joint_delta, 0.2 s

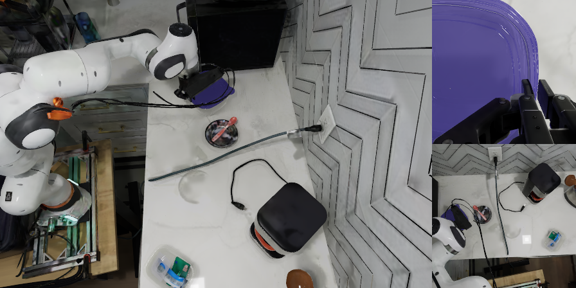R joints -11 12 37 -107 -8 119 -90, 560 250 95, 1 1 -100, -88 -48 -1, 13. Camera 528 -435 1006, 8 45 -89, 98 -21 -1

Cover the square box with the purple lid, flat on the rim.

R500502501503498492504487
